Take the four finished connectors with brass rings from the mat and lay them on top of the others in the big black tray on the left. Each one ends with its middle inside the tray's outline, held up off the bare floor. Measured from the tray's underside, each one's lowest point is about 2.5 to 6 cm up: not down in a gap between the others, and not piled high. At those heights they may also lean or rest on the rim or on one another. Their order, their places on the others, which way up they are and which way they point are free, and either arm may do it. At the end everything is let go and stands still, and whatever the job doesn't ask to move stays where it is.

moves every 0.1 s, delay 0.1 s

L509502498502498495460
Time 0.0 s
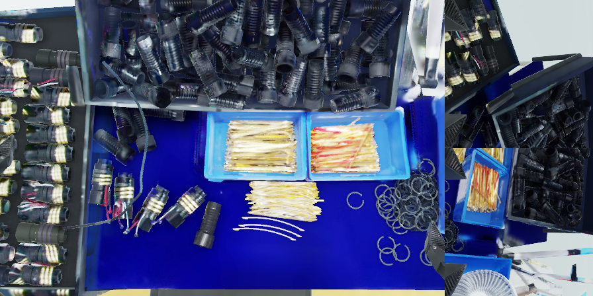C580 R597692260485557581599502517103e577651129 L406692299538558572589499454103e436686195

L518504495503495489460
L531505490503493483460e532503483
L540504487504492479467e519496457
L547505482501495481483
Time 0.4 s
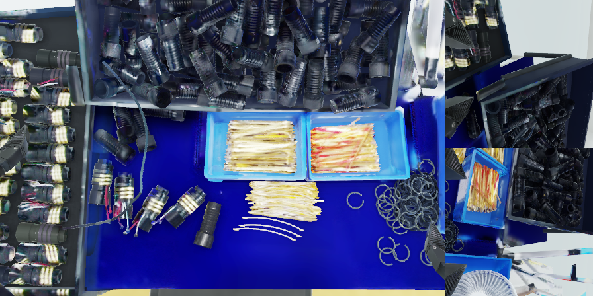C580 R597692260485557581599502517103e577651129 L417691298543543580590481462058e442685188

L551509475497498484492
L555506475495502489500e497482448
L555509473492505493500
L555505476490509500500
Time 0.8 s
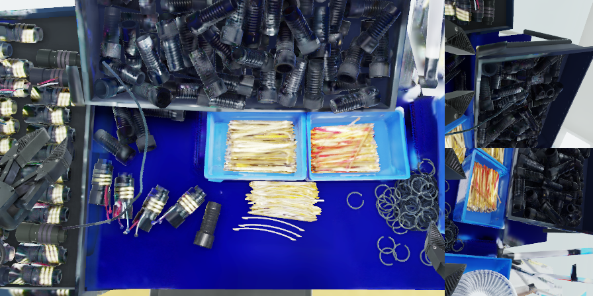C580 R597692260485557581599502517103e577651129 L438693289550539577585464463051e442681171

L555502478489512504500
L552499481488515508500e463495505
L550500482487515511500e454500524
L546501484490517514500
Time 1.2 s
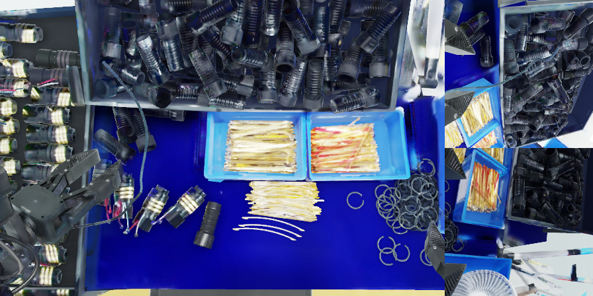C580 R597692260485557581599502517103e577651129 L459695279557558558582463456051e432678170

L528496494494511509500
L525499493491510511500e419474553
L527505490485511517500e393446578
L540506483480516523500e378416612
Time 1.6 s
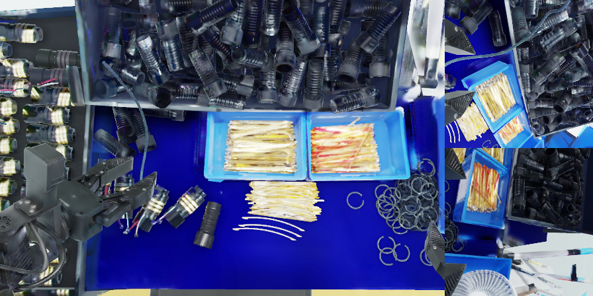C580 R597692260485557581599502517103e577651129 L471696277559566547578469446051e415675184

L543515476474518528500e393407642
L533533468467517535500e433418660
L508556470463514543500e471432657
L484574478464513550500e502441646
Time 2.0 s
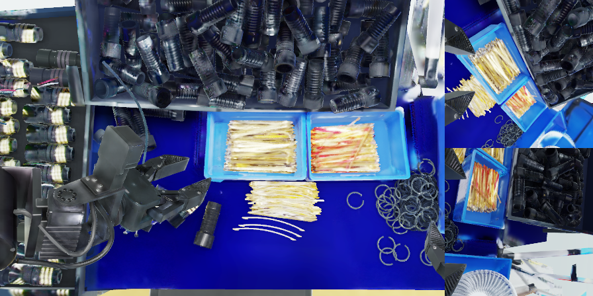C580 R597692260485557581599502517103e577651129 L496695272562575525566468432051e402665212

L463583491468513552500e520449626
L453584503473513550500e533456609
L454571511481511540500e532464582
L463553515489509528500e528474556
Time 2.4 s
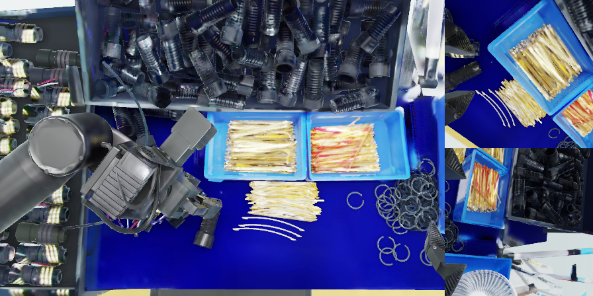C580 R597692260485557581599502517103e577651129 L490720267525597491568476431051e406657240

L482522515498504513500e514486526
L497503508
hold
hold
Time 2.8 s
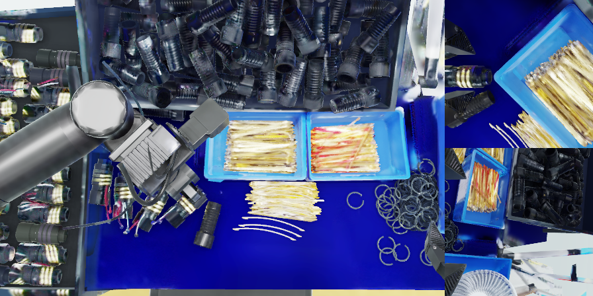C580 R597692260485557581599502517103e577651129 L485726271513599489568483429051e411652250

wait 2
L499501494501501502500
L497501489503502503500
L497503487504502504500
L496506488504501504500e493492501
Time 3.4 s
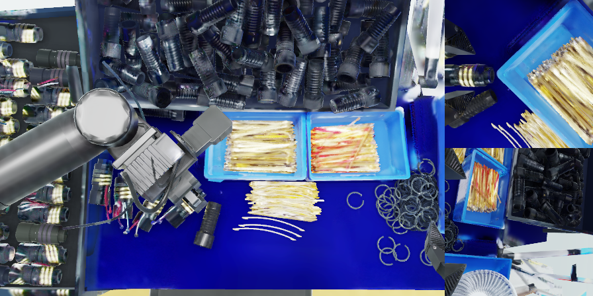C580 R597692260485557581599502517103e577651129 L484726269509599494568489427051e411652250

L499515491e497494502
L498520498
L500521499
L502520496
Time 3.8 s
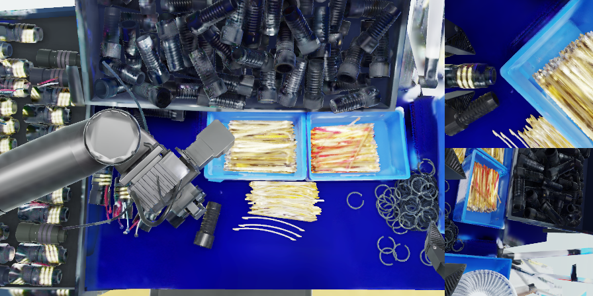C580 R597692260485557581599502517103e577651129 L484734266507600496567492426051e410652249

L502515497
L502512497
L501506498499500500460
L501502499499500500460e500495504
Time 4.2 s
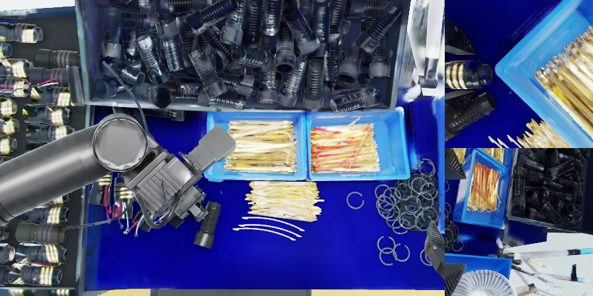C580 R597692260485557581599502517103e577651129 L484738266507600495567491427042e411654249

L501500500500500500460e499494504
L498500501501500500463
L498500501501500500463
L498500501500500501463
